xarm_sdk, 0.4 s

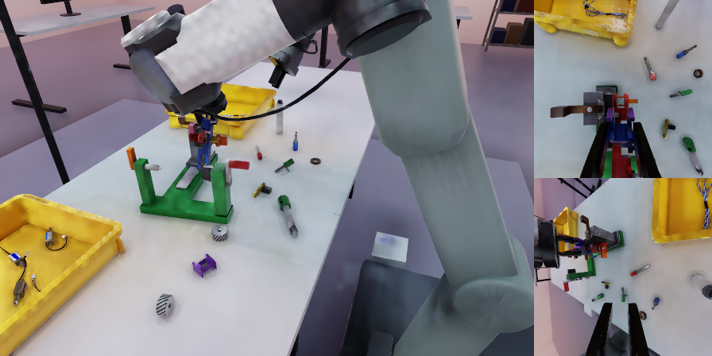R 291 -271 207, 25 56 -79, 0 -82 -58, 17. L 396 -64 161, 5 -39 -92, -98 -18 2, 28. Camera -87 676 538, 33 -77 -54, -92 -39 -1
right.set_servo_cartesian([290.7, -271.1, 207.4, -144.0, -11.7, -8.2])
right.set_gripper_position(319)
left.set_servo_cartesian([396.1, -64.3, 161.1, 178.7, -23.0, -79.1])
left.set_gripper_position(523)

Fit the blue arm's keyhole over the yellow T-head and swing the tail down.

right.set_servo_cartesian([290.8, -271.2, 207.4, -144.0, -11.7, -8.2])
right.set_gripper_position(313)
left.set_servo_cartesian([398.2, -68.0, 157.8, 178.8, -17.1, -79.0])
left.set_gripper_position(0)
